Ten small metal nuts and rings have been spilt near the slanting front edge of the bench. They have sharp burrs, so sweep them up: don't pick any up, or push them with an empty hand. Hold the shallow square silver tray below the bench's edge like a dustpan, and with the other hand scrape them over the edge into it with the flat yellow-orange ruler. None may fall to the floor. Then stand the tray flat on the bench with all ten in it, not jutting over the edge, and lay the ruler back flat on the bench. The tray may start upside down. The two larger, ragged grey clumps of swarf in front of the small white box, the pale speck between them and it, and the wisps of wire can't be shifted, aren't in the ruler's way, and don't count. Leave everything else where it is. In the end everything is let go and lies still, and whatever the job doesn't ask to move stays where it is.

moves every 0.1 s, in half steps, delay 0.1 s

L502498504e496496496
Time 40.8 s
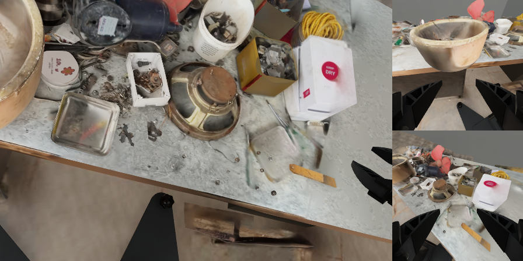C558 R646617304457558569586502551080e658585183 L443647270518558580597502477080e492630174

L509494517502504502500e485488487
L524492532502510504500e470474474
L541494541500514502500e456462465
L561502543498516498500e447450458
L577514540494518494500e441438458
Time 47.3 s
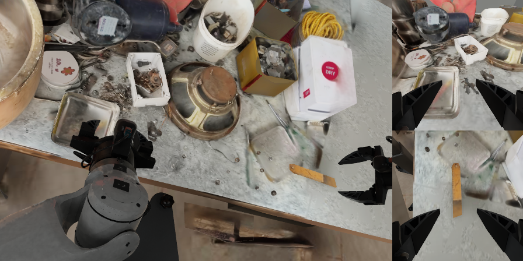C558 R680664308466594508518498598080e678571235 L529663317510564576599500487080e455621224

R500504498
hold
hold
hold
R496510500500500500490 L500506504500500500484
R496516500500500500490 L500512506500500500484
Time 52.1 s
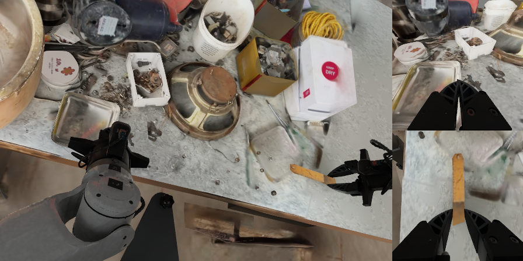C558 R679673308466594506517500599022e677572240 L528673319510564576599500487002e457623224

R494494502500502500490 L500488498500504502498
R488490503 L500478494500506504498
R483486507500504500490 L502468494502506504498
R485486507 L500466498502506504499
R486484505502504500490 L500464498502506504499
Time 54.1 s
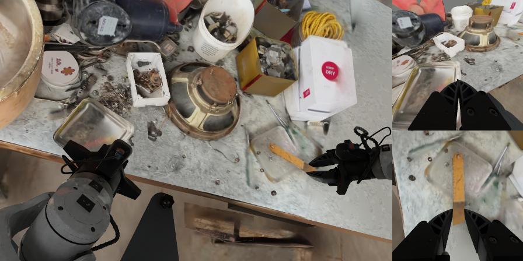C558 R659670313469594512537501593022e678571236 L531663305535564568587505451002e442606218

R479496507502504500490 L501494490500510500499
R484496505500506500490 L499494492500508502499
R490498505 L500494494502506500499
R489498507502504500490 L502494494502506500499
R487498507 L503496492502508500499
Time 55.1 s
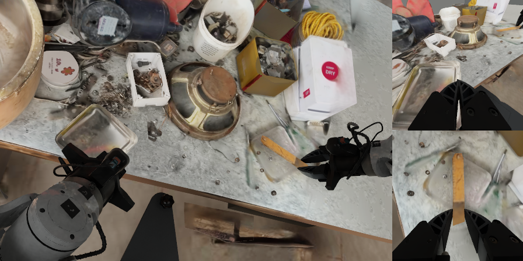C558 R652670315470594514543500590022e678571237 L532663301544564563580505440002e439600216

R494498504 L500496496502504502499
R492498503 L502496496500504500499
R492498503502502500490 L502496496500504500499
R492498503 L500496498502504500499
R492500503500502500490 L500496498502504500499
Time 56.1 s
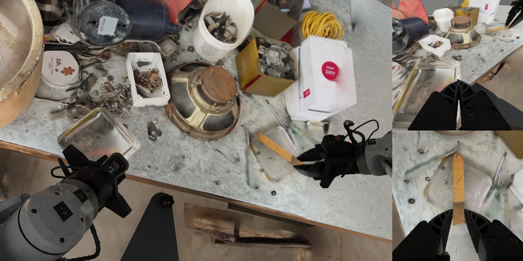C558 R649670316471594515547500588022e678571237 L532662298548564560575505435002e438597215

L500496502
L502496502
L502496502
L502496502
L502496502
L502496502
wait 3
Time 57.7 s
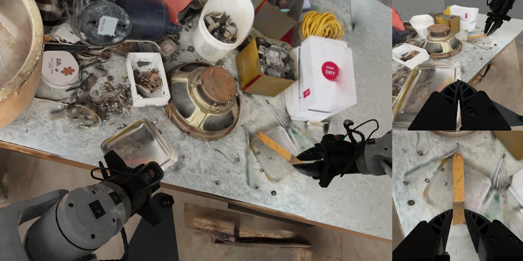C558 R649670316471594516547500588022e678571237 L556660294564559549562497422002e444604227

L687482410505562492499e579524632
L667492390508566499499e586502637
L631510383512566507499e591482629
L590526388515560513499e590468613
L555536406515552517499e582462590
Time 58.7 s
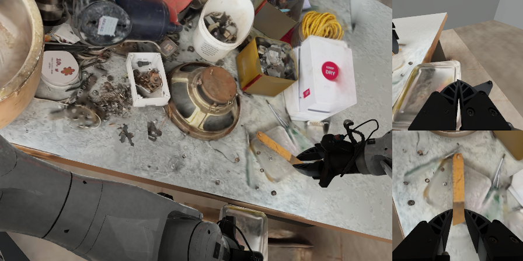C558 R649670316471594516547500588022e678571237 L601666254577564494487508401002e475601270

hold
hold
R500506500 L502512502
R500510500 L504524502
R498512500 L504532498
R498512500 L504528496
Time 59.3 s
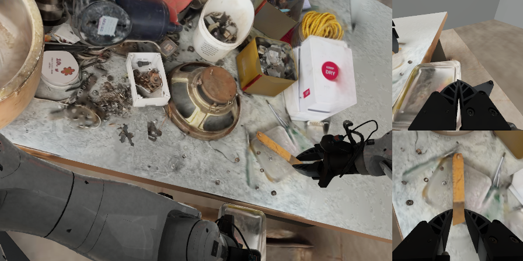C558 R649671316471594516548500588022e678572237 L602669255577564495487508401002e476602270

R498510500 L502526496
R498508500 L504528496
R498508500 L504532496
R498508500 L504526496
R498506500 L504526496
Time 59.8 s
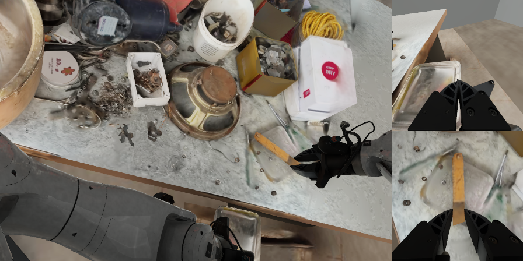C558 R649672316471594516548500588022e678572238 L603676255577564495487508401002e478605269

R498506500 L504528498
R498506500 L504532498
R498506500 L504526498
R493504487 L504524496
R488504477498502500490 L504524498
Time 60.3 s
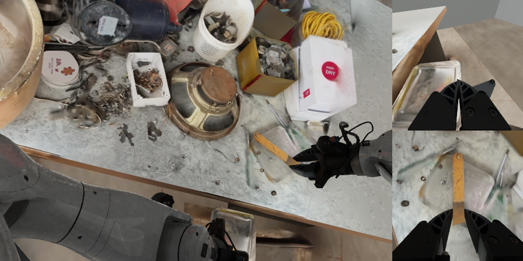C558 R648673316471594517548499588022e678572238 L604682255577564495487508401002e481608269

R486504469 L502526498
R486502469 L504524500
R490502475498502500490 L504520498
R492504475500504500490 L506510506
R490502473500506500490 L507504513500498500499
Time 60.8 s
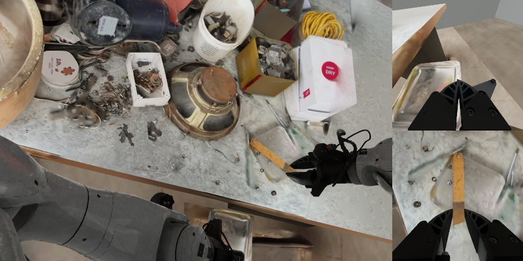C558 R645673310471594517550500587022e678571234 L605687256577564495486508401002e483610268

R488502469498506500490 L509500519
R488502471498504500490 L509498519500496500499
R490502475498504500490 L507500517
R492502477500508500490 L507500515
R491502479500508502490 L505500514
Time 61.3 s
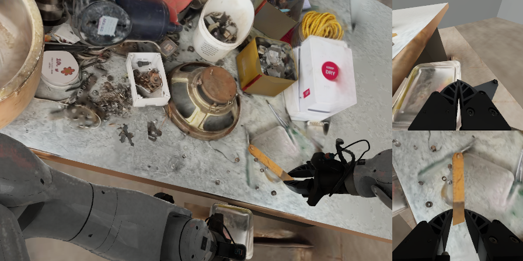C558 R643673305472594519554499584022e678569229 L607687259577564496488508401002e484610269

R493502479498508502490 L505498514500498500499
R495502482498508500490 L505498514
R495502484498506500490 L505500512
R495502484500506500490 L505500512500498500499
R495502486 L505498510
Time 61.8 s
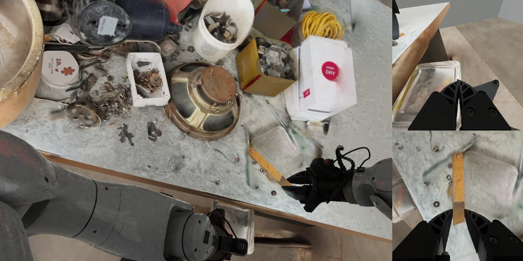C558 R641673301473594521560500580022e678568226 L608688262577564497489508401002e485610269

R495502486498504500490 L503498508
R497502490 L502500506
R497502492498504500490 L502500506498498500499
R497502490500506500490 L504498506
R497502490500506500490 L504498506
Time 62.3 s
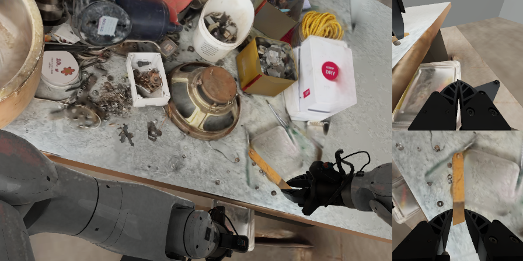C558 R640673299474594522563500577022e678568224 L608687264577564497490508401002e486610269

R497502490498506500490 L504500504
R497502490498506500490 L502500506500498500499
R497502490500506502490 L502498506
R497502490500506502490 L504498504
R497502490498506500490 L502500504
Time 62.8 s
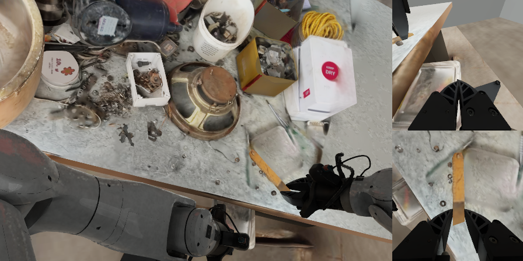C558 R640673297475594523568500573022e677567221 L608687265577564498490508401002e486610270

R497502490 L502500506
R497502490500504500490 L502500506500498500499
R497502490500506500490 L504500506
R497502490498506500490 L502500506
R498502494
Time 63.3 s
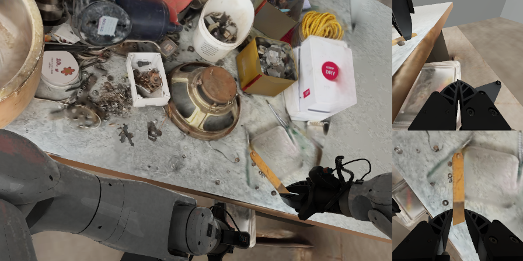C558 R639673296477594525571499570022e677567220 L609687266577564498491508401002e486610270

R498502496
R500502496
R500502496
R500502496
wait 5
R495502488500514500490 L500500500500498500499
R490502477500528500490
R490502479498520502490
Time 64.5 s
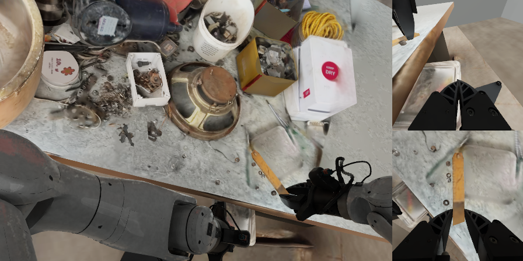C558 R639673294479594527577499564022e677567218 L609687266577564499492508401002e486610269

R486502479498520502490 L500500498500498500499
R484502477498528500490 L500500496
R484502479498520502490 L500500496
R479502482498516502490
R475502484498518500490
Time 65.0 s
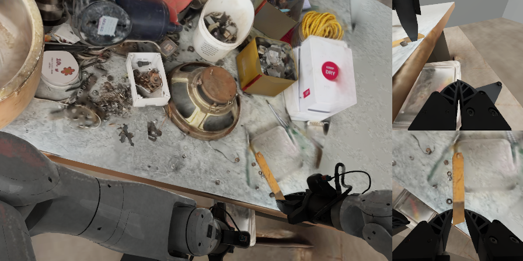C558 R636673290485594531588499547022e676569213 L609687266577564500493508401002e486611269

R469502484498518502490 L500500498
R467502488498512502490 L500500498500498500499
R465502489498508502490
R463502491
R464502493498504502490e506500525
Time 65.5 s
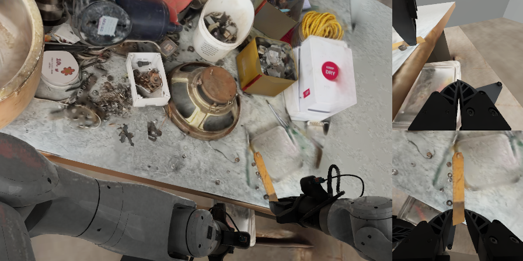C558 R630673288489594532594499535022e676571213 L609687266577564500494508400002e486611269

R466502498498500502490e506500531
R500500500500500500490
R500500500
R508500501
hold
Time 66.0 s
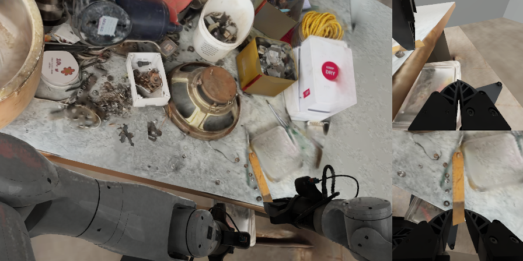C558 R627673288489594532594500534022e676571215 L609687266577564500494508400002e486611269

hold
hold
R494498504498500500490
R488498503 L502500500500498500499
R476498504498494500490
R468498504498490502490 L500500496
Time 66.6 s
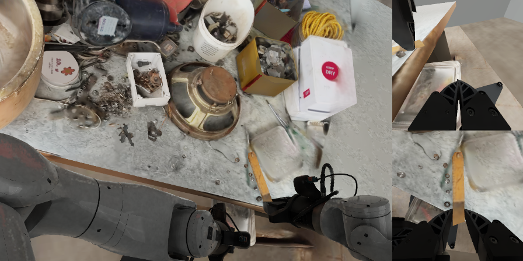C558 R626673288490594531594499534022e677572217 L609687266577564501495508400002e486611269

R466498505500490502490
R474498504500492500490
R472498504500490502490 L492500501
R467498506500486502490 L484500501500498500499
R467498506502484500490 L480502503
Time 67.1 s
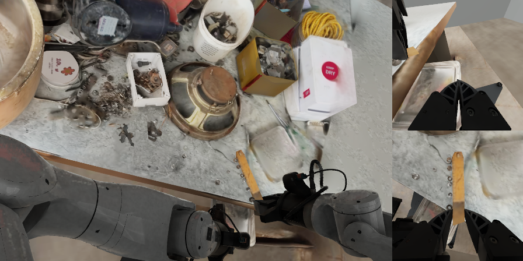C558 R619673288487595529591500541022e678573223 L608687266577564501495508400002e485611268

R467498506502484500490 L480502503
R476498504500490500490 L486500503
R476498504500490500490 L482500503
R471498506500488500490 L476500500
R467498506500488502490 L470502504
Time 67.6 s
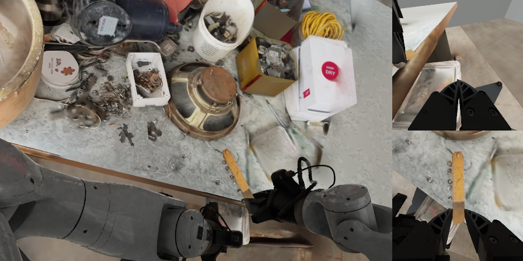C558 R613673289484595528586500551022e678574230 L604687266577564502496508400002e481610268

R467498506500488502490 L470502504
R477498506502490500490 L476502502
R477498506502492500490 L478500502
R471498506500492500490 L474500502500498500499
R467498506500490500490 L470500504
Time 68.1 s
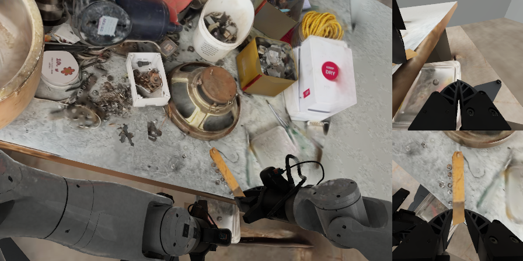C558 R606673290481595526581500558022e677575238 L597687267577564502497508400002e476608267

R467498508502490500490 L470502502
R475498508502492500490 L476500504
R473498506 L476502504
R471498508 L474500502
R467498508500496502490 L470500502
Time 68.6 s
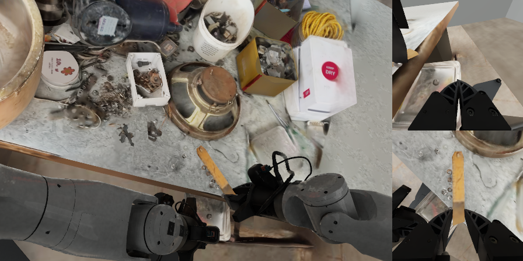C558 R599673291480595525578500562022e676576247 L591687268577564503497508400002e471605265

R467498508 L470500504
R473498508502496500490 L474502504
R473498506 L474502504
R471498506 L472500502
R467498508 L470500504
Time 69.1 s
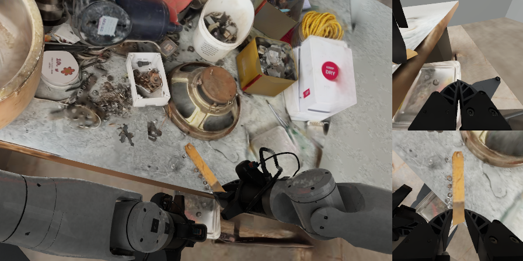C558 R592673292479595525577500564022e673576256 L584687269577564503497508400002e466603263

R467498508 L470500504500498500499
R471498506 L474500504
R471498506 L474500502
R469498508 L472500502
R467498508 L470502504
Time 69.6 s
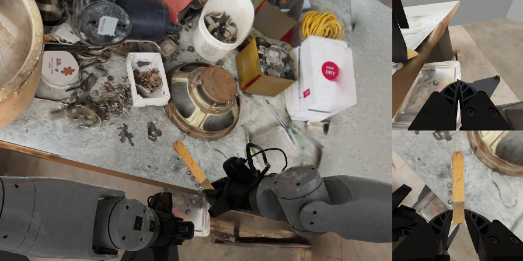C558 R585673293479595525577500564022e668577265 L577687269577564504498508400002e461600261

R467498508 L470502504
R480498505e489512515 L482500503
R480498505e489512513 L482500503
R473498508 L476498502
R467498508 L468502504
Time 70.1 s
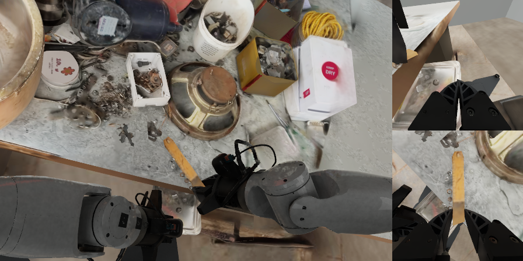C558 R579673293479595525576500564022e664580272 L571687270577564504498508400002e457598259

R467498508 L470500504500498500499
R480498505 L482500501
R500500500 L500500500
R500500500500500500490 L500500500
hold
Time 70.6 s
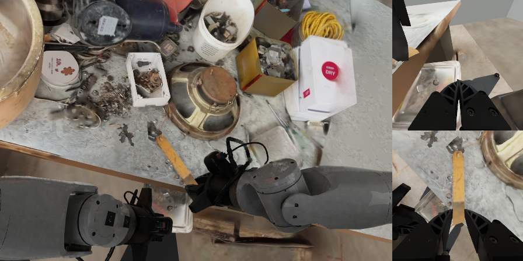C558 R576673294479595525576500565022e661580275 L567687271577564504499507400002e454596257

hold
hold
hold
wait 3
R500498500498486500490
R500496498498470500490 L500500500502498500499
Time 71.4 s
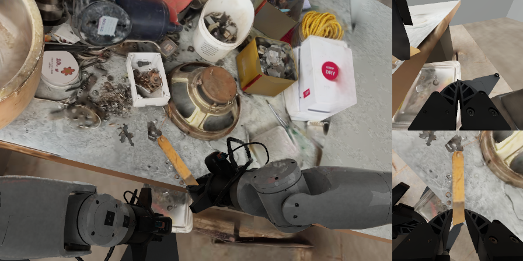C558 R576673293479595524575500566022e662580275 L567687271577564504499507400002e454596257

R504496502500466500490 L494500500
R506498504500468500490 L490500495
R506498506502474500490 L490500497
R506498506502480500490 L492498499498498500499
R504498504500484500490 L492498499
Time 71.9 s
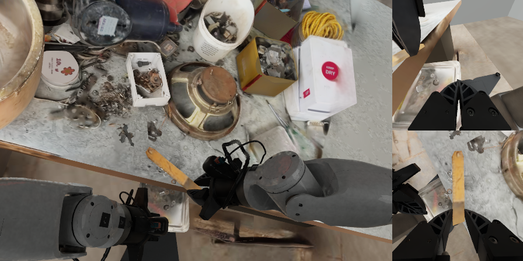C558 R577673292473595516553501585022e664578272 L565688271577564506500508400002e453595256

R504498504502486500490 L492498497
R504498504502488500490 L494498500
R504498504500488500490 L494498500
R502498506500488500490e498482506 L494498500
R502498506502490500490e495482508 L494500500
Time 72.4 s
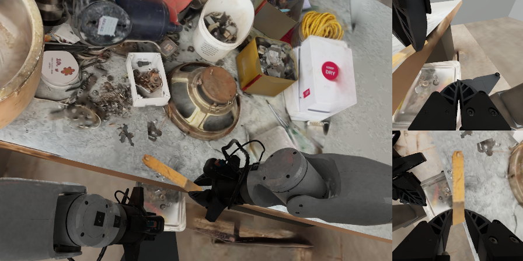C558 R577673292471595512542501591022e665577272 L563688271577564506501508400002e452594255

R502498504502488500490 L494498498
R502498504502488500490 L494498500
R502498504502494500490
R502498504500490500490 L498498500
R502498504500482500490 L496500498500498500499
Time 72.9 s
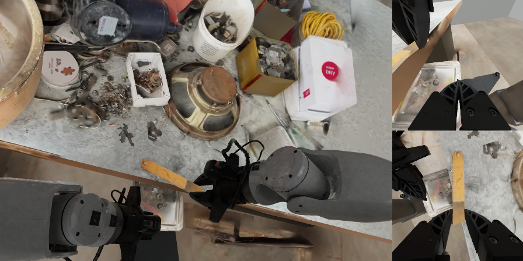C558 R578673292470595510533501594022e664574272 L561687271577564506501508400002e451594254

R504498506502480498490 L494500498
R504498506502486498490e493478512 L496498498
R504498506502482500490e491476511
R504498504502474500490 L502498498
R502498504500484500490 L502498496
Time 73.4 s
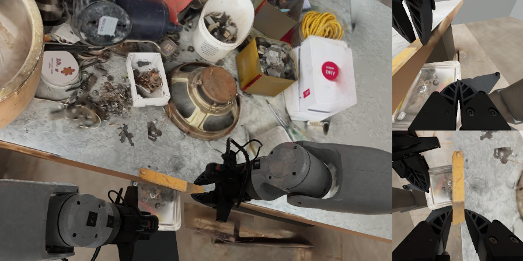C558 R578673291469595504515501599022e663570274 L560688271576564507502508400002e450593253

R500498506 L502498496
R500498506
R498498506
R498498506
R500498506
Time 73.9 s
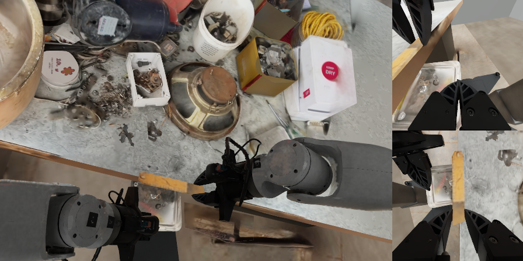C558 R579673291469595502511501599022e663569274 L560687271577564506502508400002e450593253

R500498504
R500498504
R500498504
R500498504
R500498504
R498498504
R498498504
R508492503 L497500490500494500499
R516486503 L496500478500490500499
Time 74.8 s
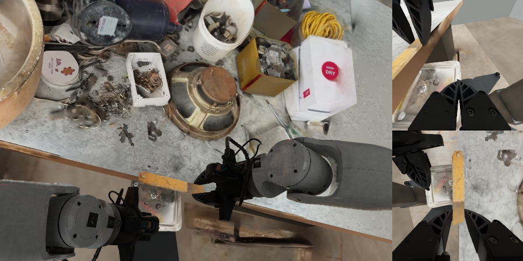C558 R579673292469595503511501599022e663569274 L560687271576564507503508400002e450593253

R518484501 L495500466498492500499
R518484501 L494498467500492500499
R518484501 L494498471500492500499
R518484501 L494498469498492500499
R518484501 L492498469498490500499
